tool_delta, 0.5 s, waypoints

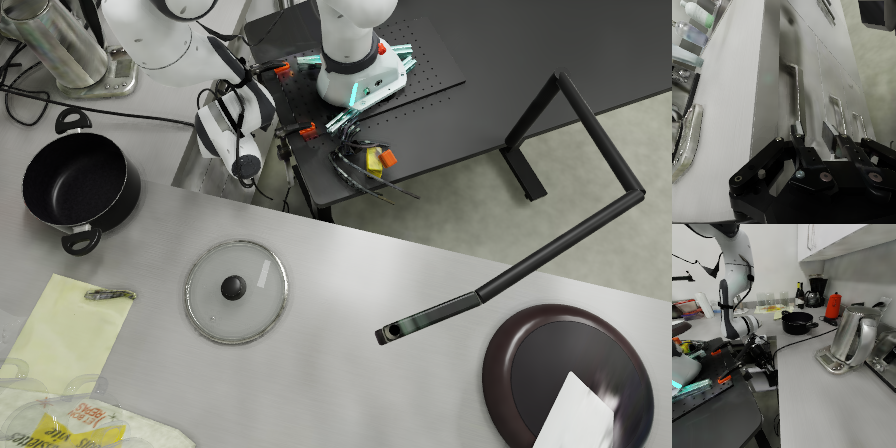R -320 1062 692, -36 55 76, 69 70 -17, 30. Camera 1005, 0 95 33, 100 0 0

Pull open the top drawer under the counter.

R487497538509499506501
